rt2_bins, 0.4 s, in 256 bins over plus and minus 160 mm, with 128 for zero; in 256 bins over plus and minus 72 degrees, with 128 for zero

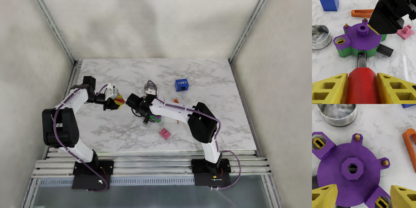R 304 -5 108, 57 -20 -79, -19 -98 10, 59. L 312 168 149, 12 -87 -48, -99 -14 1, 30. Camera -171 -4 943, 51 -2 -86, -1 -100 1

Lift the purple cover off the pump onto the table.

0 130 126 122 129 130 131 92 128 128 128 128 128 128 255
